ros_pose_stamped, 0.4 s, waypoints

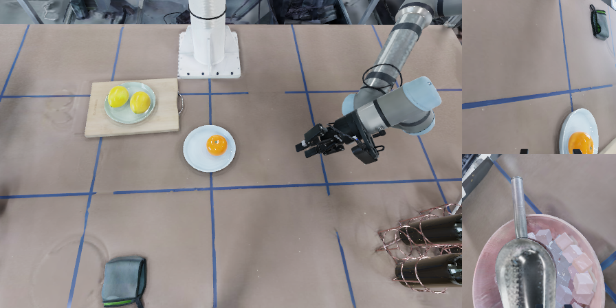R 581 -760 139, 46 13 -88, -57 -71 -41, 24. L 551 267 169, 8 -67 -73, -9 -74 67, 46. Camera 853 4 825, -42 7 -91, 6 100 5
right_pose: {position: {x: 0.5810, y: -0.7597, z: 0.1390}, orientation: {x: -0.903, y: 0.351, z: -0.199, w: 0.149}}
right_gripper: {position: 0.0241}
left_pose: {position: {x: 0.5506, y: 0.2670, z: 0.1691}, orientation: {x: 0.931, y: -0.027, z: 0.053, w: 0.361}}
left_gripper: {position: 0.0456}

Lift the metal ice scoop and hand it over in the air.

right_pose: {position: {x: 0.5783, y: -0.7666, z: 0.1368}, orientation: {x: -0.903, y: 0.351, z: -0.199, w: 0.149}}
right_gripper: {position: 0.0244}
left_gripper: {position: 0.0458}
